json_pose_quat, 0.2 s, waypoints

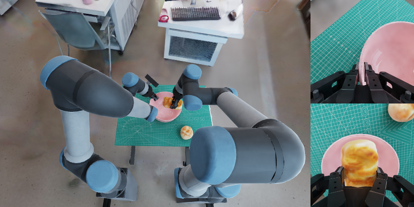R 421 -52 148, 3 20 -98, -98 19 1, 50. L 497 49 78, 21 -47 -86, -77 -62 15, 8. Camera -94 49 1002, 51 0 -86, 4 -100 2
{"right": {"position": [0.421, -0.052, 0.148], "rotation": [0.075, -0.634, 0.767, 0.066], "gripper": 0.050}, "left": {"position": [0.497, 0.049, 0.078], "rotation": [0.178, 0.878, -0.397, 0.200], "gripper": 0.008}}

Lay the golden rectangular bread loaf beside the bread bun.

{"right": {"position": [0.420, -0.066, 0.176], "rotation": [0.078, -0.633, 0.768, 0.065], "gripper": 0.010}, "left": {"position": [0.497, 0.050, 0.093], "rotation": [0.177, 0.879, -0.396, 0.198], "gripper": 0.000}}
